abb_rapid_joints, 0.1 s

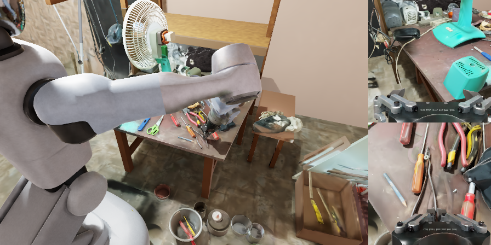R joints 43 40 -113 81 71 -16 -29, 522 -285 12, 18 32 -93, 87 -49 0, 6. L joints 111 -78 -73 -136 -18 32 39, 300 336 138, 79 -20 -58, -26 -96 -2, 103. Camera -199 -592 766, 66 38 -65, 50 -86 0
T_ROB_R: MoveAbsJ [42.6,40.3,-113.5,81.3,70.5,-15.9,-28.5], vmax, fine, tool0;
T_ROB_R: g_MoveTo 5.7;
T_ROB_L: MoveAbsJ [111.3,-77.6,-72.8,-135.9,-17.5,32.2,39.5], vmax, fine, tool0;
T_ROB_L: g_MoveTo 103.4;

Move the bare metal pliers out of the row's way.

T_ROB_R: MoveAbsJ [44.5,37.3,-114.7,85.5,69.1,-16.3,-27.1], vmax, fine, tool0;
T_ROB_R: g_MoveTo 0.0;
